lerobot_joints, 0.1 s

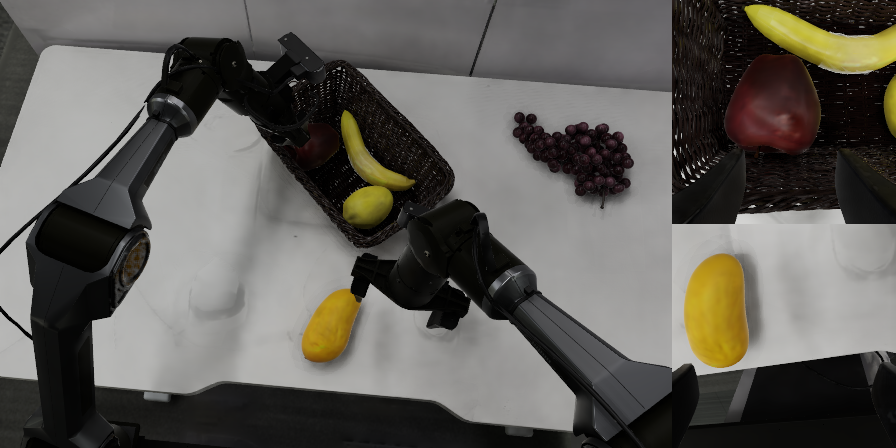R joints 42 99 -71 10 67 51, 224 -64 146, -11 13 -99, -21 -97 -11, 93. L joints -17 126 -110 -20 65 38, 476 115 134, 16 -33 -93, -69 -71 13, 46. Camera 13 -12 937, 37 5 -93, 13 -99 0
{"right_j1.pos": 42.4, "right_j2.pos": 99.1, "right_j3.pos": -71.2, "right_j4.pos": 10.0, "right_j5.pos": 67.1, "right_j6.pos": 50.7, "right_grip.pos": 93, "left_j1.pos": -16.6, "left_j2.pos": 125.6, "left_j3.pos": -109.6, "left_j4.pos": -19.6, "left_j5.pos": 65.1, "left_j6.pos": 37.7, "left_grip.pos": 46}

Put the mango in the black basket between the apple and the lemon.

{"right_j1.pos": 49.6, "right_j2.pos": 108.5, "right_j3.pos": -79.1, "right_j4.pos": 11.0, "right_j5.pos": 63.7, "right_j6.pos": 57.6, "right_grip.pos": 94, "left_j1.pos": -6.8, "left_j2.pos": 126.2, "left_j3.pos": -111.4, "left_j4.pos": -25.9, "left_j5.pos": 63.6, "left_j6.pos": 49.6, "left_grip.pos": 46}
